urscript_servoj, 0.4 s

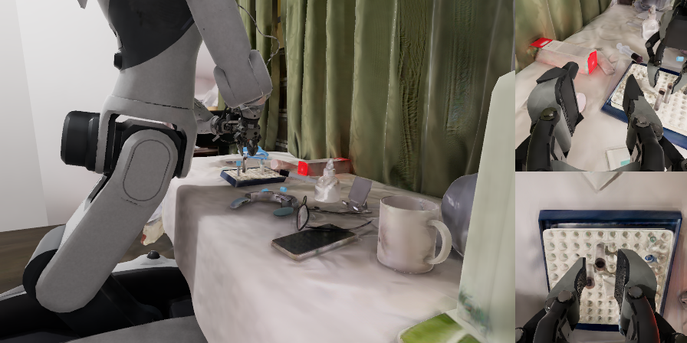R joints -58 -86 24 -86 -66 -24 72, 262 131 85, 1 37 -93, 100 -1 0, 26. L joints 89 -48 -70 -64 100 -46 69, 316 259 167, 44 -90 0, -90 -44 2, 38. Camera -143 -942 259, 38 90 -21, 92 -39 0
servoj([-1.0056, -1.4939, 0.4139, -1.4934, -1.1585, -0.4141, 1.2539]) # right
rq_move(199) # right
servoj([1.5567, -0.8351, -1.2149, -1.1107, 1.7496, -0.7968, 1.2063]) # left
rq_move(175) # left

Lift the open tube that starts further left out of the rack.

servoj([-0.9988, -1.4962, 0.3932, -1.4462, -1.1639, -0.4210, 1.2041]) # right
rq_move(255) # right
rq_move(174) # left
